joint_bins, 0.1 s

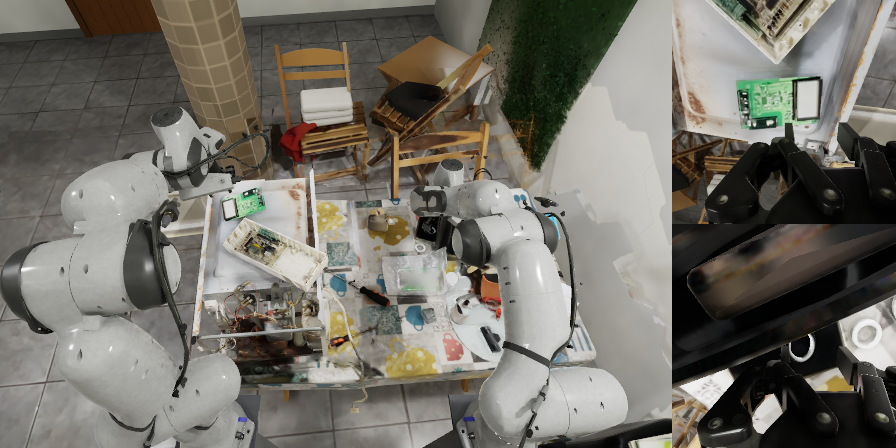R joints 5 67 -3 -75 5 142 -53, 710 -318 59, -1 0 -100, -78 62 1, 55. L joints 26 5 -22 -124 -3 139 -8, 595 386 422, 19 -5 -98, -23 97 -9, 52. Camera -137 34 1319, 56 1 -83, 0 -100 -1

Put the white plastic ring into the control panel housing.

128 132 127 133 128 127 128 157 128 128 128 128 128 128 128 150
